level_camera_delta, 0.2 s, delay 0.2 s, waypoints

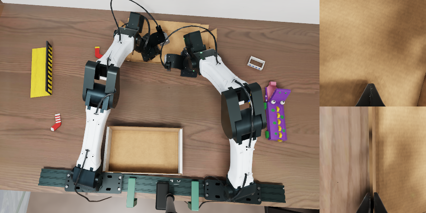R 108 886 471, -19 90 39, 8 -38 92, 4. L 6 909 546, 61 77 18, 31 -2 -95, 0. Camera 925, 1 95 31, 100 -1 0

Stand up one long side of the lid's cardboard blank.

R498502504483501503496 L500500490494499505500
